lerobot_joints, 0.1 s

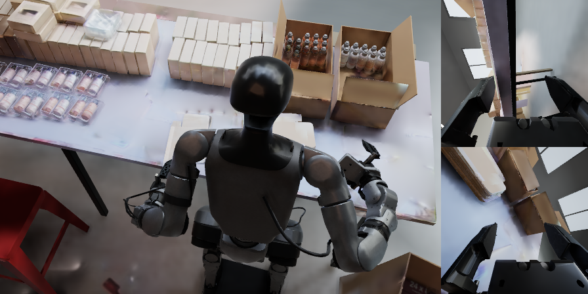R joints 45 -32 -29 -24 -6 -34 26, 174 -239 107, 87 35 -34, 47 -43 77, 80. L joints 44 9 30 10 94 -38 54, 67 253 -34, 97 -2 -23, -23 0 -97, 80. Camera -481 -44 1034, 53 14 -84, 26 -97 0
{"right_j1.pos": 45.2, "right_j2.pos": -32.1, "right_j3.pos": -29.3, "right_j4.pos": -23.7, "right_j5.pos": -6.3, "right_j6.pos": -34.4, "right_j7.pos": 26.2, "right_grip.pos": 100, "left_j1.pos": 44.1, "left_j2.pos": 9.5, "left_j3.pos": 30.2, "left_j4.pos": 9.8, "left_j5.pos": 94.4, "left_j6.pos": -38.4, "left_j7.pos": 53.9, "left_grip.pos": 100}

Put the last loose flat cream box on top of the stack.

{"right_j1.pos": 45.2, "right_j2.pos": -32.1, "right_j3.pos": -29.3, "right_j4.pos": -23.7, "right_j5.pos": -6.3, "right_j6.pos": -34.4, "right_j7.pos": 26.2, "right_grip.pos": 100, "left_j1.pos": 46.1, "left_j2.pos": 12.2, "left_j3.pos": 26.7, "left_j4.pos": 15.9, "left_j5.pos": 93.7, "left_j6.pos": -35.6, "left_j7.pos": 59.4, "left_grip.pos": 100}
